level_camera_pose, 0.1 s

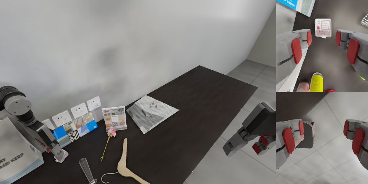R 423 516 271, 0 100 3, 100 0 1, 106. L -457 711 364, 1 100 0, 88 -1 -47, 69. Base. Camera 784, 0 62 79, 100 0 0
R606629318500600503600500501106 L386678341501600500588499453069 B500500500

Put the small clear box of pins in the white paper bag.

L386680341500600500588500452076
